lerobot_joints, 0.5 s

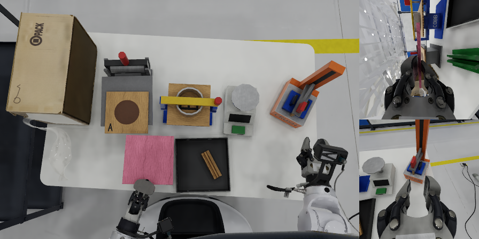R joints -104 -81 98 -119 -76 8 13, 356 -355 189, 91 -18 -38, -20 -98 -1, 31. L joints 102 -47 -51 -109 173 26 -30, 250 140 164, 91 -38 -16, -16 4 -99, 6. Camera 300 40 983, 17 0 -99, -3 -100 0
{"right_j1.pos": -104.4, "right_j2.pos": -81.1, "right_j3.pos": 97.9, "right_j4.pos": -119.5, "right_j5.pos": -75.7, "right_j6.pos": 8.5, "right_j7.pos": 13.1, "right_grip.pos": 27, "left_j1.pos": 101.6, "left_j2.pos": -47.0, "left_j3.pos": -51.0, "left_j4.pos": -109.4, "left_j5.pos": 173.0, "left_j6.pos": 26.4, "left_j7.pos": -30.1, "left_grip.pos": 6}

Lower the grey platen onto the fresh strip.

{"right_j1.pos": -104.4, "right_j2.pos": -81.1, "right_j3.pos": 97.9, "right_j4.pos": -119.5, "right_j5.pos": -75.7, "right_j6.pos": 8.5, "right_j7.pos": 13.1, "right_grip.pos": 28, "left_j1.pos": 98.0, "left_j2.pos": -51.9, "left_j3.pos": -41.7, "left_j4.pos": -114.5, "left_j5.pos": 173.8, "left_j6.pos": 11.4, "left_j7.pos": -34.1, "left_grip.pos": 1}
